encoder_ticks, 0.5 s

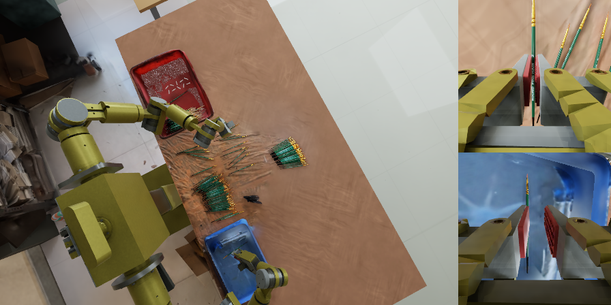R joints -66 55 -121 115 75 -124 47, 259 -417 80, -45 14 -88, -11 97 21, 16. L joints -128 -97 146 -85 -17 106 -63, 525 171 59, 21 2 -98, 6 -100 -1, 4. Camera 426 -26 1287, 4 7 -100, 89 -46 0
1294,2674,672,3354,2898,642,2586,16,593,939,3710,1081,1852,3251,1336,4

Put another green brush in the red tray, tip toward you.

1343,2729,637,3276,2896,642,2399,18,584,1014,3706,984,1772,3257,1513,0
